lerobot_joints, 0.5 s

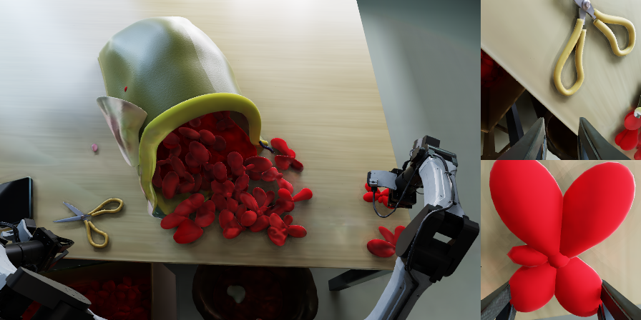R joints -24 139 119 -70 0 -101, 431 -417 31, 0 0 -100, 98 -22 0, 61. L joints 63 114 89 -70 25 8, 228 515 100, 35 -26 -90, 75 -51 43, 27. Camera 61 53 916, 48 1 -88, 3 -100 1
{"right_j1.pos": -23.7, "right_j2.pos": 139.5, "right_j3.pos": 118.9, "right_j4.pos": -69.7, "right_j5.pos": 0.3, "right_j6.pos": -100.9, "right_grip.pos": 62, "left_j1.pos": 62.5, "left_j2.pos": 114.1, "left_j3.pos": 89.4, "left_j4.pos": -69.8, "left_j5.pos": 25.2, "left_j6.pos": 8.0, "left_grip.pos": 27}

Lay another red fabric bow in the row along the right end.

{"right_j1.pos": -24.6, "right_j2.pos": 139.4, "right_j3.pos": 116.0, "right_j4.pos": -67.6, "right_j5.pos": 0.3, "right_j6.pos": -101.8, "right_grip.pos": 58, "left_j1.pos": 62.5, "left_j2.pos": 114.1, "left_j3.pos": 89.4, "left_j4.pos": -69.8, "left_j5.pos": 25.2, "left_j6.pos": 8.0, "left_grip.pos": 27}
